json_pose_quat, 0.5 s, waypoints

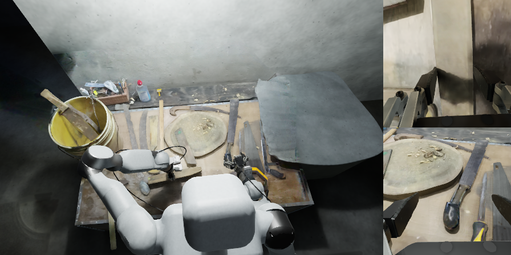R 432 -217 157, 83 10 -55, 14 -99 3, 100. L 371 143 52, 1 -13 -99, -99 -12 1, 51. Camera -45 55 1454, 46 -3 -88, -9 -100 -1
{"right": {"position": [0.432, -0.217, 0.157], "rotation": [0.021, -0.877, -0.067, -0.475], "gripper": 0.100}, "left": {"position": [0.371, 0.143, 0.052], "rotation": [0.045, 0.748, -0.661, 0.047], "gripper": 0.051}}

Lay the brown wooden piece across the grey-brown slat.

{"left": {"position": [0.447, 0.110, 0.083], "rotation": [0.047, 0.747, -0.661, 0.051], "gripper": 0.033}}
